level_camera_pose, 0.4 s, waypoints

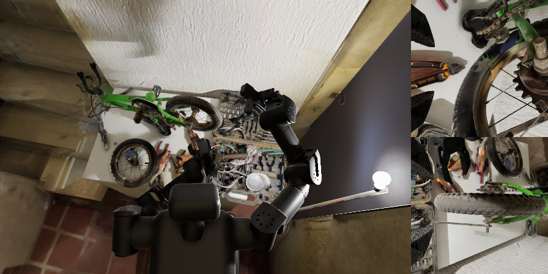R 114 953 531, -63 76 17, 26 -1 97, 70. L -66 1195 480, -31 57 76, 93 0 38, 66. Camera 1309, -1 92 39, 100 1 0
R529738383437576517526499597070 L483799370469557576593500538066

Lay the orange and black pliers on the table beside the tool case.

done
